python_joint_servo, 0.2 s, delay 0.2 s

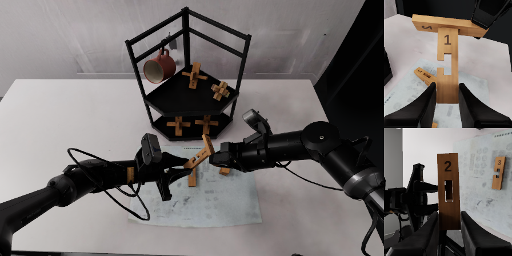R joints 18 78 -58 57 57 -8, 245 -52 240, 17 77 -61, 12 -64 -76, 24. L joints -19 85 -33 77 -53 -59, 252 30 185, 27 -90 -35, -94 -33 12, 24. Camera 10 2 715, 57 2 -82, 2 -100 -1
right.servo_j([0.316, 1.369, -1.007, 0.995, 0.997, -0.140])
right.gripper.move(0.024)
left.servo_j([-0.340, 1.491, -0.572, 1.349, -0.920, -1.027])
left.gripper.move(0.024)

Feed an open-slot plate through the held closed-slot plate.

right.servo_j([0.326, 1.370, -1.005, 0.999, 1.001, -0.143])
right.gripper.move(0.012)
left.servo_j([-0.345, 1.478, -0.558, 1.350, -0.926, -1.011])
left.gripper.move(0.012)
